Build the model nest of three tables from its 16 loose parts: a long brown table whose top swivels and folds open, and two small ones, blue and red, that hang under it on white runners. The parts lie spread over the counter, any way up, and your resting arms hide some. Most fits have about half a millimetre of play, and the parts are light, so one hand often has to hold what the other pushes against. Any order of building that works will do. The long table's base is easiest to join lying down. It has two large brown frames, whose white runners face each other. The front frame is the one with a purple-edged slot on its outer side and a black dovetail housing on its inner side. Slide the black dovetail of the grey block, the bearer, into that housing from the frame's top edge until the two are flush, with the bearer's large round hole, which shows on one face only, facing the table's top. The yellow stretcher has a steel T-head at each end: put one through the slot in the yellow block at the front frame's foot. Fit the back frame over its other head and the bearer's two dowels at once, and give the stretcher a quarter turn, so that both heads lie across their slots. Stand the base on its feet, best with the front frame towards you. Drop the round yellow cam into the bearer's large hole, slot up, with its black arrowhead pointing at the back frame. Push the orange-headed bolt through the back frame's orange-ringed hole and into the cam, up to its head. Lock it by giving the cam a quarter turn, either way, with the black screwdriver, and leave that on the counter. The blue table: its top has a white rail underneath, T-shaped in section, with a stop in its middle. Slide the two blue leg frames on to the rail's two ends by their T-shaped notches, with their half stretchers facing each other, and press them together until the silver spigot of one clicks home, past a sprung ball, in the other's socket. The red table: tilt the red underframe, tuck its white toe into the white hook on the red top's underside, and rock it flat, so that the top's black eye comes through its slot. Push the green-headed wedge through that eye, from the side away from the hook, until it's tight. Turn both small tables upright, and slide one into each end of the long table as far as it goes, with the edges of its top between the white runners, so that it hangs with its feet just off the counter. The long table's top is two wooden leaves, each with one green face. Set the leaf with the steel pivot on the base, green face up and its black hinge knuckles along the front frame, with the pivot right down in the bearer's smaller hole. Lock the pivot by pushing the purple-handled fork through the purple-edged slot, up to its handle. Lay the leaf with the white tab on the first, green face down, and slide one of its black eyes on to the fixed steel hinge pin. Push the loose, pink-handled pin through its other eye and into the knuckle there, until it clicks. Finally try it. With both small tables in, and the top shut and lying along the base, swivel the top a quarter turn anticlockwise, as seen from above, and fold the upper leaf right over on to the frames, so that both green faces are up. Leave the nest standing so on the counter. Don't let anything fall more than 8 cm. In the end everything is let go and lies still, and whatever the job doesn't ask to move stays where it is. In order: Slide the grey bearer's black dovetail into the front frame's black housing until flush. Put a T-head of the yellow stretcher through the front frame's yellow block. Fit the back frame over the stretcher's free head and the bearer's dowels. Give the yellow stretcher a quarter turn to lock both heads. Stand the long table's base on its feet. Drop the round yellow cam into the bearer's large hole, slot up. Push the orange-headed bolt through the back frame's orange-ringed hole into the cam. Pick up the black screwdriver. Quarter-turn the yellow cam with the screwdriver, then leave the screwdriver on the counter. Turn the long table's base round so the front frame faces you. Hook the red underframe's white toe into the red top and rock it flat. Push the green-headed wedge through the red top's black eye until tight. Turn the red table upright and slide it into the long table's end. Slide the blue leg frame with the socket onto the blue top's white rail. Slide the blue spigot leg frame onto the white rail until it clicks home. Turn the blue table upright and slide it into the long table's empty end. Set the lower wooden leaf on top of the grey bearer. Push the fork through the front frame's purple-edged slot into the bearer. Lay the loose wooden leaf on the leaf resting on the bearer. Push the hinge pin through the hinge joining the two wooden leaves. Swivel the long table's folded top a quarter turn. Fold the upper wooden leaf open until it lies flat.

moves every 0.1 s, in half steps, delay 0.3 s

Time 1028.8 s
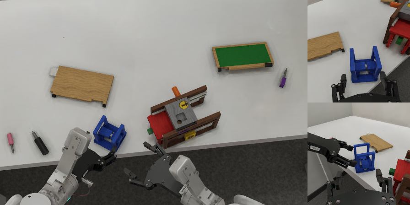C567 R496745316420517558559500581070e610702236 L474752329541552575588501452070e420681215

L508506497
L504504496
L504504496
L504504496
L504504496
